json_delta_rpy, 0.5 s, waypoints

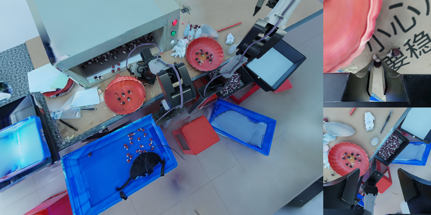R 127 -416 316, 28 -38 -88, -80 -60 0, 87. L 229 183 24, 25 31 -92, 75 -66 -2, 17. Camera -130 302 798, 22 -13 -97, -50 -86 0

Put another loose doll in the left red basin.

{"right": {"position": {"x": 0.0, "y": -0.2, "z": 0.1}}, "left": {"position": {"x": -3.4, "y": 37.8, "z": 95.8}, "rotation": {"roll": -2.2, "pitch": 0.2, "yaw": -25.3}, "grip": 0.02}}
